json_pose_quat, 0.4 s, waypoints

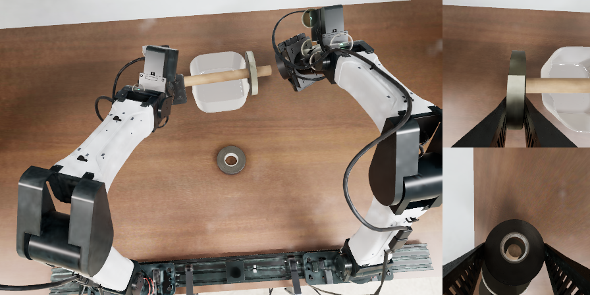R 503 -163 104, 50 27 -82, -75 -35 -57, 76. L 457 151 114, 61 5 -79, 7 -100 -1, 17. Camera 60 30 791, 31 -1 -95, -7 -100 -1
{"right": {"position": [0.503, -0.163, 0.104], "rotation": [0.259, -0.808, 0.509, -0.146], "gripper": 0.076}, "left": {"position": [0.457, 0.151, 0.114], "rotation": [0.014, -0.945, -0.032, -0.325], "gripper": 0.017}}

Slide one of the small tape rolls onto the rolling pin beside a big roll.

{"right": {"position": [0.502, -0.162, 0.102], "rotation": [0.256, -0.810, 0.508, -0.144], "gripper": 0.035}, "left": {"position": [0.459, 0.152, 0.117], "rotation": [0.017, -0.943, -0.034, -0.330], "gripper": 0.000}}
